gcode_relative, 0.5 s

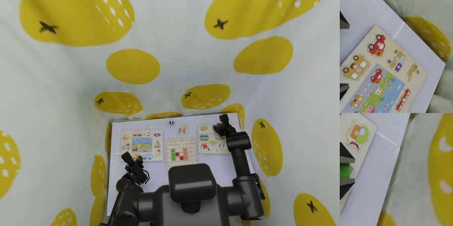R 452 -288 72, 59 20 -78, 34 -94 1, 24. L 239 306 91, 47 33 -82, 58 -82 0, 79. Camera 51 57 1249, 41 -1 -91, -7 -100 -2

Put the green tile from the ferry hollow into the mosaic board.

T1 G91 G1 X-1.4 Y73.1 Z-11.3 A0.8 B-3.7 C0.0 S17.5
T2 G91 G1 X0.0 Y0.0 Z0.0 A0.0 B0.0 C0.0 S80.1
